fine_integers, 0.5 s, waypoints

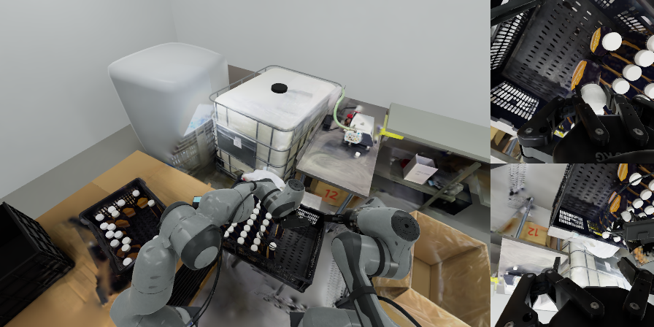R 349 -358 498, 50 2 -87, 1 100 2, 87. L 442 -186 243, -1 0 -100, -18 98 0, 37. Camera -44 22 1228, 68 1 -73, 4 -100 3
34913,-35838,49764,234,26223,287,8714,44219,-18647,24279,2789,-31175,36,3690

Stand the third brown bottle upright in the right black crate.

34913,-35839,49765,234,26223,287,8713,44386,-18597,16922,3634,-31227,52,4
